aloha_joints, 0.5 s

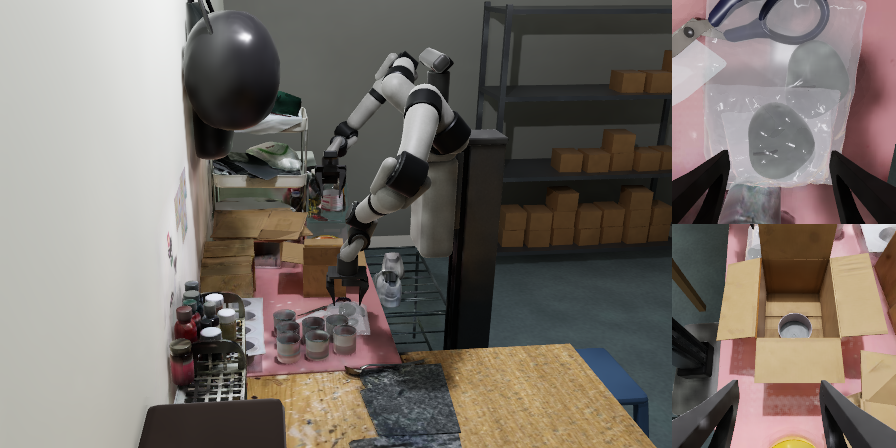R joints -43 103 -76 -112 31 -34 -51, 246 -264 241, 6 76 -64, 100 -8 0, 50. L joints -48 54 -95 -121 2 52 -26, 243 138 65, 0 -5 -100, -100 9 0, 65. Camera 453 1796 897, -10 -93 -34, -99 11 0
[-0.846, 0.950, -1.662, -2.107, 0.035, 0.901, -0.458, 0.72, -0.755, 1.801, -1.329, -1.956, 0.550, -0.587, -0.884, 0.56]

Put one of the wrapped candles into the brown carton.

[-0.829, 0.928, -1.668, -2.075, 0.015, 0.885, -0.457, 0.72, -0.755, 1.801, -1.329, -1.956, 0.550, -0.587, -0.884, 0.56]
